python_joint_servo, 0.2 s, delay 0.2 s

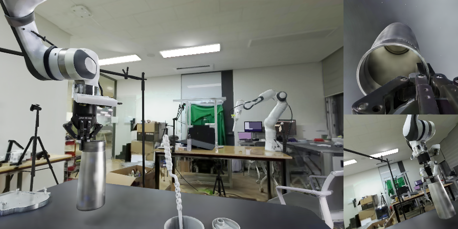R joints 1 7 23 -124 -2 131 -46, 505 219 268, 0 1 -100, -94 34 0, 7. Camera 86 -321 333, 91 41 8, 42 -91 0
arm.servo_j([0.017, 0.127, 0.395, -2.169, -0.032, 2.289, -0.805])
arm.gripper.move(0.007)

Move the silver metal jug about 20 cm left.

arm.servo_j([0.102, 0.253, 0.421, -2.023, -0.107, 2.255, -0.655])
arm.gripper.move(0.000)
